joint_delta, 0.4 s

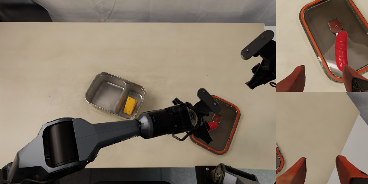R joints -19 71 -60 0 46 -60, 305 -406 270, 58 -22 -78, 47 -69 55, 42. L joints -70 127 -103 11 40 -23, 189 -232 115, 28 -45 -85, -83 -55 1, 49. Camera -16 -34 738, 45 0 -90, -1 -100 0

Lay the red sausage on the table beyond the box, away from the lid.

R495490501498493506501 L458547452510503494501
